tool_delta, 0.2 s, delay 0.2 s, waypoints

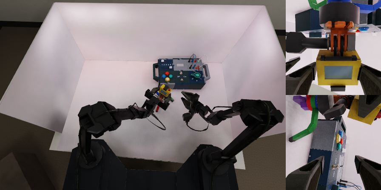R 239 786 355, -56 31 77, -17 -95 26, 50. L 123 758 371, 58 33 74, -78 0 62, 60. Camera 922, -1 91 42, 100 1 0

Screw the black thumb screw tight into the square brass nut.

R563486494462526463501 L500500500501501500489
